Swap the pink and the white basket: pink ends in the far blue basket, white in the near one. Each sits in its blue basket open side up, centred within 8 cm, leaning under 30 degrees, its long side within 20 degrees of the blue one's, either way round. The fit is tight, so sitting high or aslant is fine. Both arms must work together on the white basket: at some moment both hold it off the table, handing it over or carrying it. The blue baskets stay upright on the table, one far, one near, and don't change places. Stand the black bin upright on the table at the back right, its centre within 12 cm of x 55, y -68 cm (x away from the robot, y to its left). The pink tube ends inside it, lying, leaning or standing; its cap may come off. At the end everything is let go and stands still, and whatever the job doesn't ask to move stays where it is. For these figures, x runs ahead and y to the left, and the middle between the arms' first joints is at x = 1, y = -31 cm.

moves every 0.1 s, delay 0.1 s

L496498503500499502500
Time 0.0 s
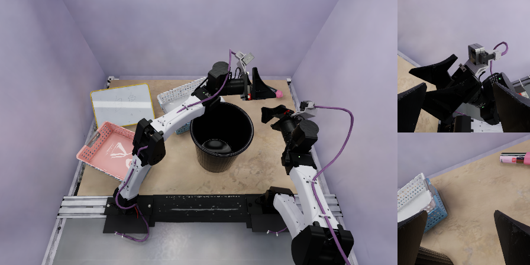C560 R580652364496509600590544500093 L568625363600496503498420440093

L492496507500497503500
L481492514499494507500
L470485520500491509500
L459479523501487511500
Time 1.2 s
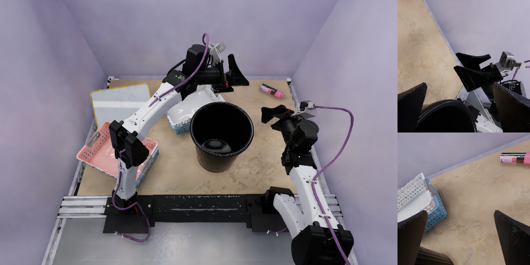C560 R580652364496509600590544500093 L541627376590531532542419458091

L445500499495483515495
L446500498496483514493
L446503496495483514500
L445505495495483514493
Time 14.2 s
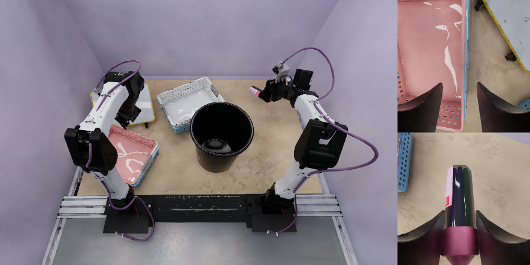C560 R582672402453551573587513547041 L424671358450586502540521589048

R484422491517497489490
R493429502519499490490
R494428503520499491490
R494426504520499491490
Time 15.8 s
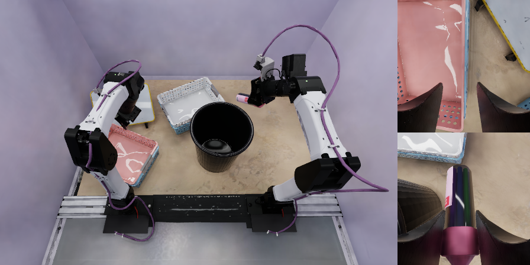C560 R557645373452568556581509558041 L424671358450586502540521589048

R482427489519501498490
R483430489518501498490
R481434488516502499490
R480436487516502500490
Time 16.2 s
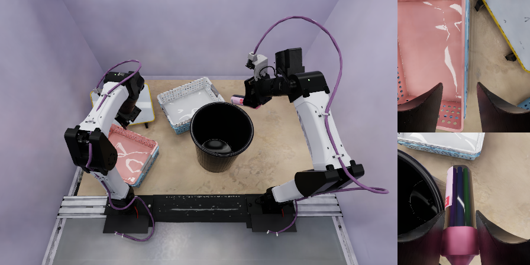C560 R549636364452570553577505563041 L424671358450586502540521589048

R480442486515502500490
R478448485513501501490
R476455483510501501490
R474462481508501502490
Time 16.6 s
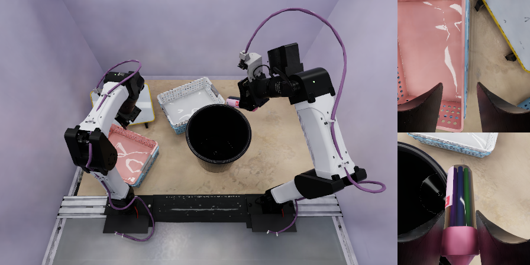C560 R541625353454572551575500567041 L424671358450586502540521589048

R473471481505501502490
R474478483504502502490
R480479492505503503490
R483477500509504505490
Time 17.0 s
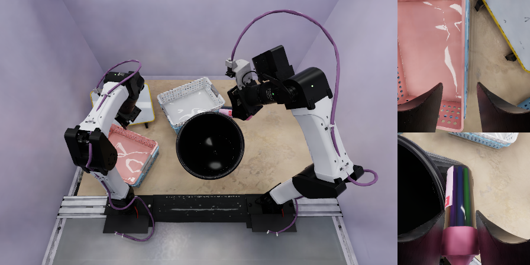C560 R534625342456579543571502570041 L424671358450586502540521589048

R484473506512505507490
R483470509514505509490
R481469511515504510490
R482469513515504511490
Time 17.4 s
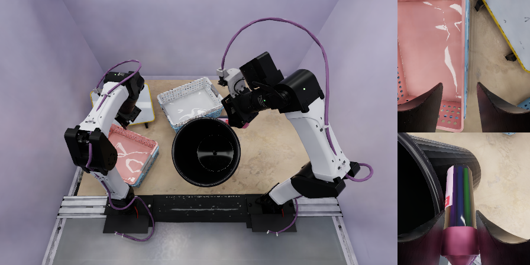C560 R532627336460583538571502571041 L424671358450586502540521589048

R484468517515505511490
R484469518515505511490
R484469518515504512490
R482469518515504512490
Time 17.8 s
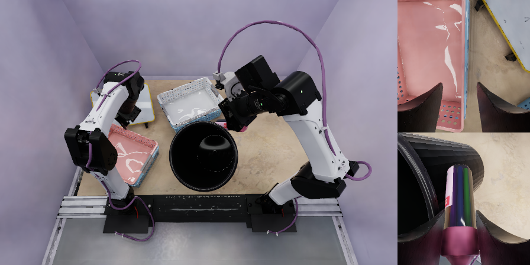C560 R530628333461584537571502570041 L424671358450586502540521589048

R481470518515503512490
R483470520516504512490
R484469522516504512490
R486469524516504513490
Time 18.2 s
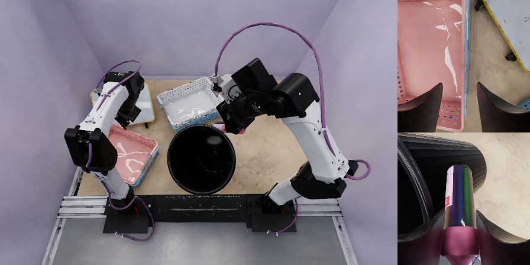C560 R529628331461585536570502571041 L424671358450586502540521589048

R486469525516504513490
R486469525516504513490
R486469525516504513490
R485469524516503513490
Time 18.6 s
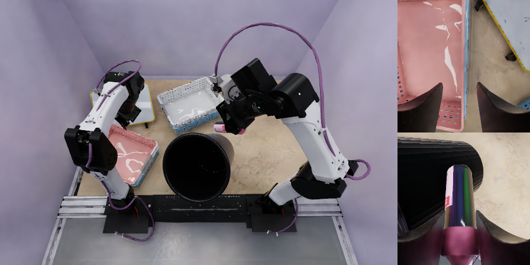C560 R529628331462584537571501570041 L424671358450586502540521589048

R485471522515502513490
R485475519513501511490
R488480515510501509490
R490484512508501507490
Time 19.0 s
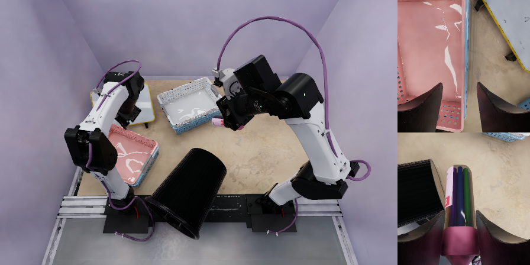C560 R527624334458579544572500569041 L424671358450586502540521589048

R492489509506500506490
R494494506503500504490
R496497504
R498501502
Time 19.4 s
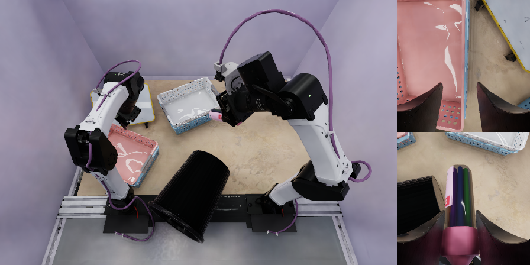C560 R525620337454574549573500569041 L424671358450586502540521589048

R499503501
R499504501
R500504500
R499504500
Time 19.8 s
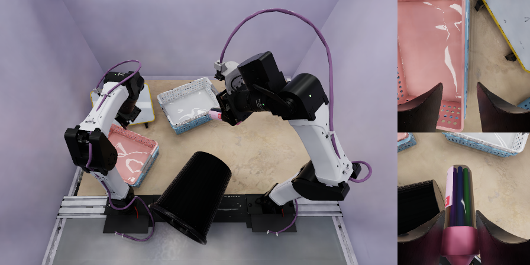C560 R525620337453573549573500569041 L424671358450586502540521589048

R499504500
R499504500
R499503500
R499504500
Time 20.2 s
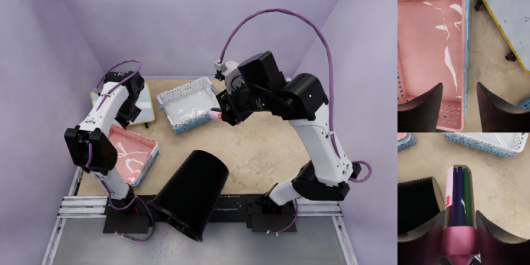C560 R525620337453573549573500569041 L424671358450586502540521589048

R499503500
R500502500
hold
hold
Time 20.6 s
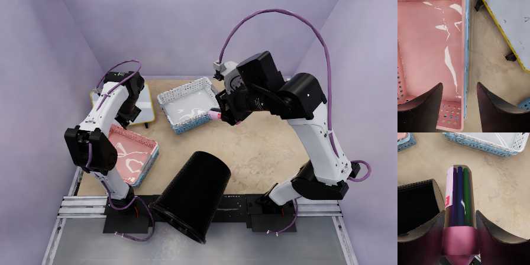C560 R525620337454574549573500569041 L424671358450586502540521589048

hold
R501500498
R501500498
hold
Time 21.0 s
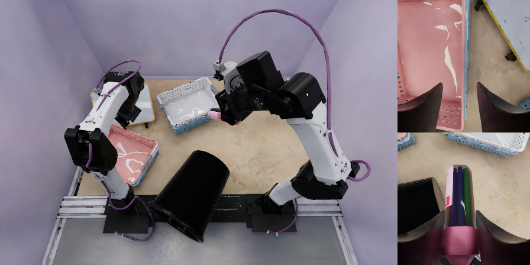C560 R525621337454574549573500569041 L424671358450586502540521589048

hold
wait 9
R505499502501502500490 L503498497500503501500
R510498505502504500490 L506496494501507502500
R522497511502508501490 L513492488502514504500
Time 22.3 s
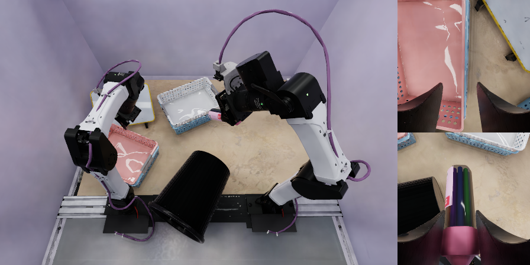C560 R525621337454575548573500569041 L424671358450586502540521589048

R533496517503513501490 L519488484503521506500
R540495522504516501490 L523485483505526509500
R540494522505516501490 L521484484506527510500
R539494523506515501490 L519486484506527511500
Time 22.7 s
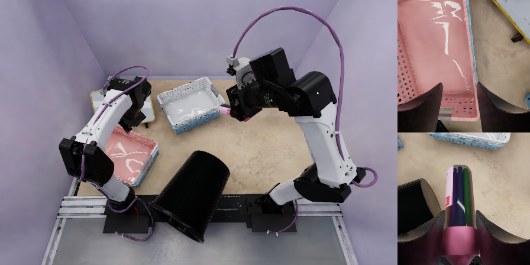C560 R536620342461574556582500557041 L431667349449584515558521578048

R539495525506516501490 L518486486506527511500
R539495526507516501490 L518487486506527512500
R539494526507515501490 L519486487506527512500
R539493526507515501490 L518486487506526511500
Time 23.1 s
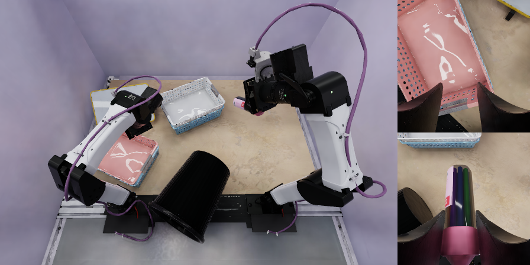C560 R547619348470572563590500543041 L437663343449580531574522563048

R539492527507515501490 L518486487507526511500
R538493526507514501490 L518487486507526511500
R537493526507514500490 L519487486507526511500
R537494526507513500490 L520487487507526511500
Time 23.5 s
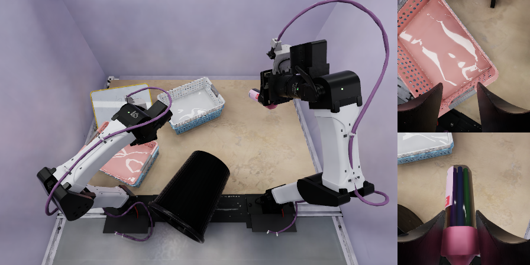C560 R562618355483569571597500523041 L445658335457574551589525538048

R537493526508513500490 L519487486507526511500
R538494527508514500490 L518487485507526512500
R538495527507513500490 L517487484507525512500
R531495524506511500490 L516487484507525512500
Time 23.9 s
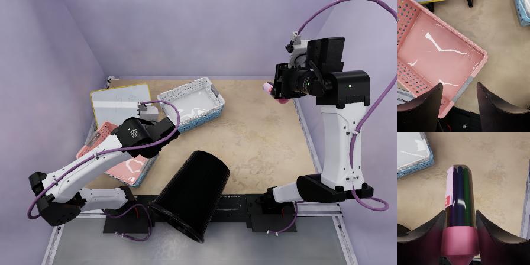C560 R572617360493566575600500510041 L452655330469569565595528516048

R524497522505508500490 L516487483507525512500
R512498518504504500490 L516488483508525512500
R506498514504502500490 L516487483508525512500
R503498511503500500490 L516487483509525512500
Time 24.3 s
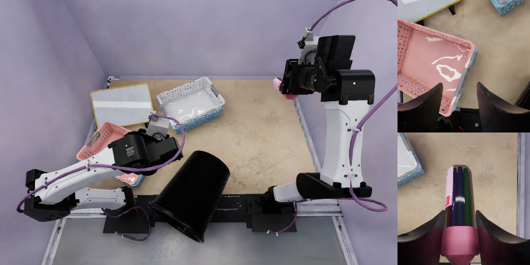C560 R579616363499563577600500501041 L459651323485564575594533491048

R502499510 L516487484509525512500
R502500509 L517486483509525511500
R502500509 L517486483510525510500
R502500508 L518485483510525510500
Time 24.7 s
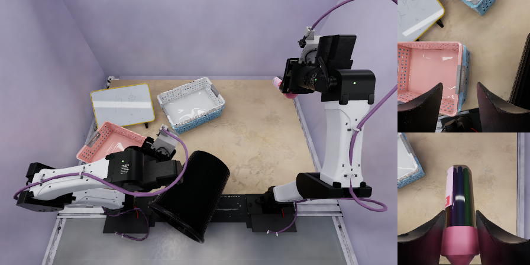C560 R579616364499562578600500501041 L465649316502560580585541467048

R502501507 L519484482510525509500
R501502504 L520483481511525508504
R500502501 L521481480511525507500
L522479479511525506500
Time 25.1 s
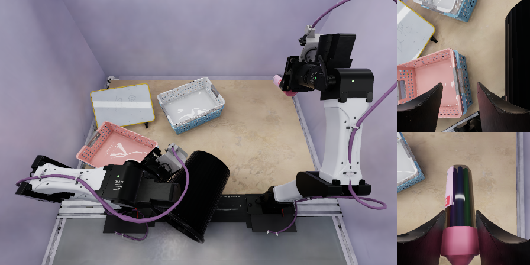C560 R580616366499561579600501500041 L471646308520556580570549448049

L522478478511525506500
R500498498 L523478476511525506500
R500498498 L523479474511525506500
R500498498 L524479472512525506500
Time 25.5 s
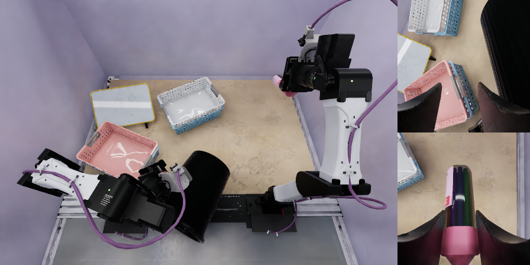C560 R580616366499562579600500501041 L477642298541553574548557433051

R500498498 L524479471512525506500
R500498498 L524479469512526506500
R500498498 L524479467512525505500
R500498498 L525479465511526504500
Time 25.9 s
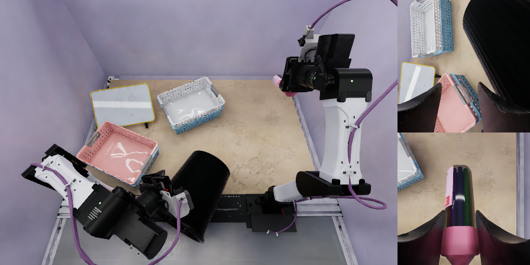C560 R580616366499562579600500501041 L481639290554552566526564428051

R500498498 L526479462511525504500
R500498499 L526480460511525504505
R500498499 L525481458511526504505
R500498499 L524486456510526504500
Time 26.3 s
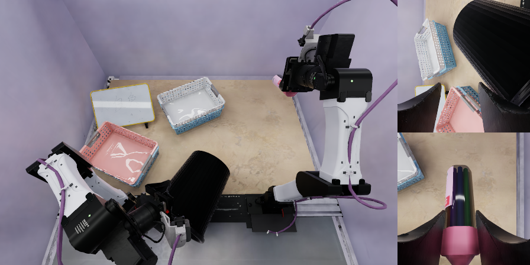C560 R580616366499562579600500501041 L485635280567551555502572431054

R500498499 L522488455510526504500
R500498499 L522492453509526505500
R500498499 L521496451508527506500
L520502450508527506500
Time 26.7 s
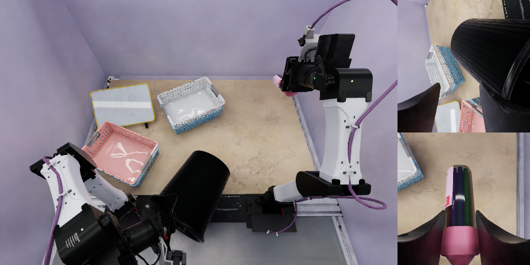C560 R580616366499562579600500501041 L489633269576550542481579441055

L519506449508527506500
L518514450509527506500
L517523452511527507500
L516531456512527508500
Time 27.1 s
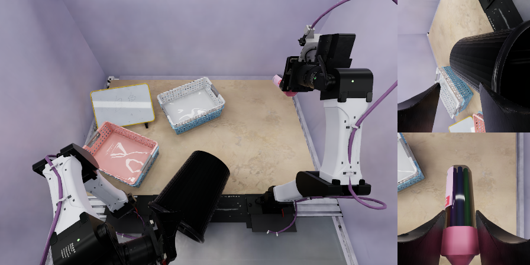C560 R580616366499562579600500501041 L492634258581552528462581456055

L515534459512527507500
L514537464511527505500
L512535468510525503500
L511524473506520501500
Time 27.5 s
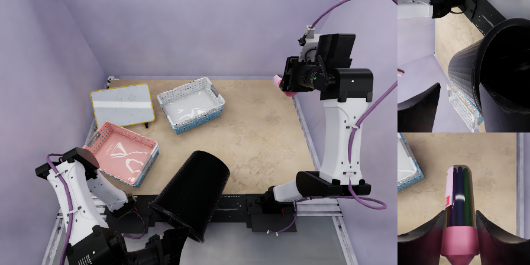C560 R580616366499562579600500501041 L494647251579558518445581481055

L510517475504517499500
L510515478503515498500
L508516481503513499500
L507514483502512499500
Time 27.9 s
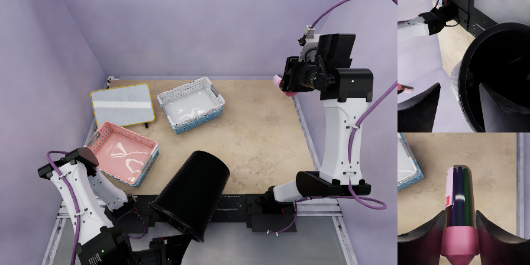C560 R580616366499562579600500501041 L495656249580559511440580498055

L507510483500510498500
L506507484499508498500
L506505485499507498500
L506505486499506498500
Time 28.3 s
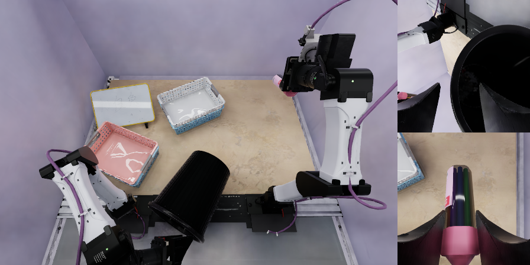C560 R580616366499562579600500501041 L495659248580560508440580505055

L505508487499506498500
L504509488500506499500
L504505488499506499500
L505502488497504498500
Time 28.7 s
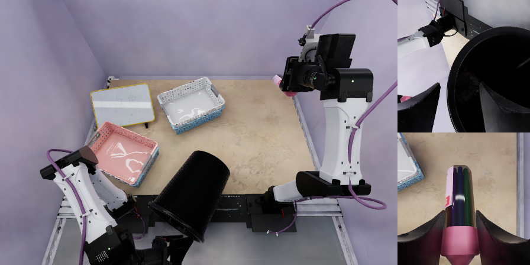C560 R580616366499562579600500501041 L495662247580560507440579510055

L505500488496503498500
L504500489496502498500
L504500489497502498500
L504500490497502498500
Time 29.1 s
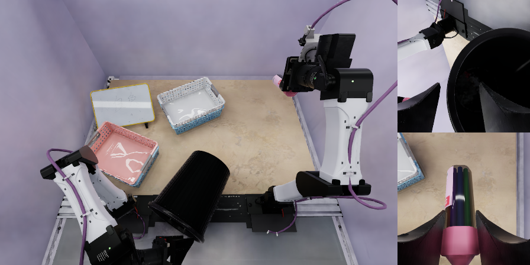C560 R580616366499562579600500501041 L496662247580559506440580511055

L504500491497502499500
L502501492
L501501495
L501502497
